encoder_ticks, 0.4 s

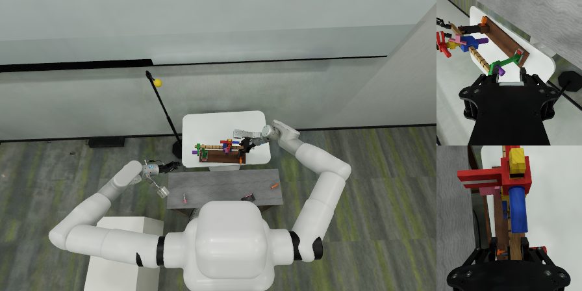R joints 84 36 -111 -71 51 16 41, 495 -114 209, 10 50 -86, 99 -15 3, 30. L joints -71 79 102 -101 39 -35 -6, 386 242 247, 33 -62 -71, -25 67 -70, 33. Camera 37 14 1368, 38 0 -93, -4 -100 -2
3000,2461,781,1235,2626,2234,2513,30,1243,2951,3214,897,2492,1654,1981,33

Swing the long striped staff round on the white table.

2994,2425,774,1298,2611,2193,2555,30,1243,2951,3214,897,2492,1654,1981,33
